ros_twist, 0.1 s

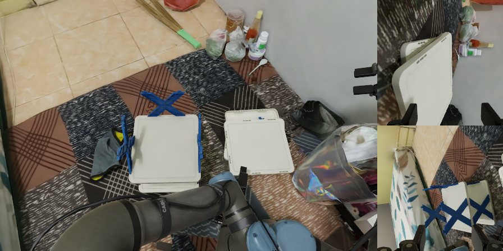R 322 -427 526, 31 81 -50, -18 -46 -87, 57. L 226 -215 134, 87 -36 -33, 33 -5 94, 76. Camera 27 -3 943, 46 -4 -89, -9 -100 0

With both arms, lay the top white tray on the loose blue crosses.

right_twist: {linear: {x: 0.000, y: 0.000, z: 0.000}, angular: {x: 0.00, y: 0.00, z: 0.00}}
right_gripper: {position: 0.057}
left_twist: {linear: {x: -0.004, y: -0.001, z: -0.002}, angular: {x: 0.00, y: 0.00, z: 0.00}}
left_gripper: {position: 0.076}
